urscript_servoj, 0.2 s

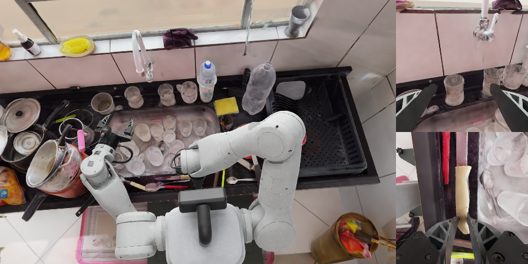R joints -131 86 140 -128 123 41 0, 215 5 73, 0 -1 -100, 100 -2 0, 17. L joints 94 -82 -124 -128 4 49 -53, 463 296 195, 93 -27 -26, -28 -96 -1, 82. Camera -7 5 1182, 35 -1 -94, -8 -100 -1
servoj([-2.2946, 1.5060, 2.4430, -2.2373, 2.1443, 0.7099, -0.0053]) # right
rq_move(203) # right
servoj([1.6324, -1.4311, -2.1612, -2.2255, 0.0718, 0.8470, -0.9312]) # left
rq_move(0) # left

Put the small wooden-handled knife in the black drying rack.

servoj([-2.2838, 1.4961, 2.4477, -2.2403, 2.1394, 0.7162, 0.0044]) # right
rq_move(255) # right
